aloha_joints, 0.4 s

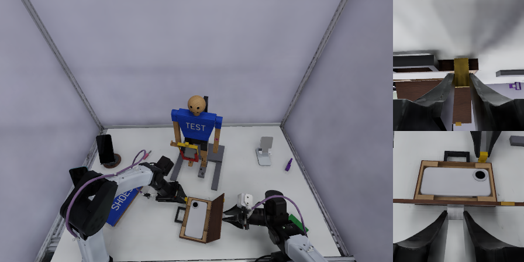R joints 9 48 10 6 -65 -31, 170 -132 103, 22 95 -22, 98 -22 2, 20. L joints -30 109 64 -38 24 -109, 271 41 33, -8 -41 -91, 98 -20 0, 17. Camera -79 -18 836, 69 -1 -72, -2 -100 0
[-0.517, 1.901, 1.121, -0.659, 0.412, -1.909, 0.19, 0.158, 0.843, 0.171, 0.104, -1.135, -0.534, 0.22]

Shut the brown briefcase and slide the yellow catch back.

[-0.511, 1.927, 1.163, -0.681, 0.414, -1.893, 0.00, 0.158, 0.843, 0.171, 0.104, -1.135, -0.534, 0.15]
